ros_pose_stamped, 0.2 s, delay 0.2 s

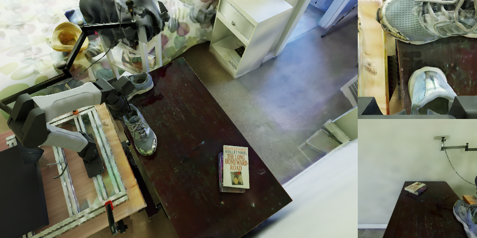R 206 77 80, 6 28 -96, 100 0 6, 35. Camera 234 -416 932, 20 40 -90, 90 -44 0
pose: {position: {x: 0.2059, y: 0.0774, z: 0.0804}, orientation: {x: -0.697, y: -0.702, z: -0.122, w: 0.080}}
gripper: {position: 0.0346}

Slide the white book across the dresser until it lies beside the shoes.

pose: {position: {x: 0.2262, y: 0.0396, z: 0.1651}, orientation: {x: -0.746, y: -0.644, z: -0.156, w: 0.069}}
gripper: {position: 0.0343}
